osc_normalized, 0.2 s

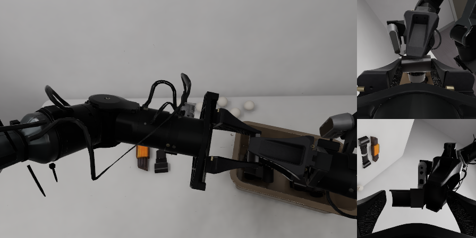R 195 -99 301, 47 87 -18, -37 38 85, 99. L 188 -73 322, -11 -97 -20, -86 19 -47, 42. Camera 17 31 586, 66 1 -75, 0 -100 -2

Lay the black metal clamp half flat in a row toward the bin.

[-0.009, -0.040, -0.004, -0.002, -0.002, -0.003, -0.99, 0.028, 0.066, -0.038, 0.021, 0.005, -0.010, 0.29]
